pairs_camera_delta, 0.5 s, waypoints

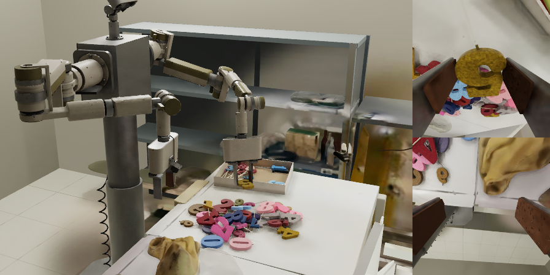R -135 164 1558, -2 93 36, -32 33 -89, 84. L 144 168 1890, 4 100 9, 95 -6 31, 52. Camera 882, 0 -94 -34

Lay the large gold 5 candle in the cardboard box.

R: position x=+1 y=-1 z=+0 rotation rx=+0.0 ry=+0.1 rz=-0.1 | L: position x=+61 y=-38 z=+104 rotation rx=+2.1 ry=-41.9 rz=-15.0 grip=-11
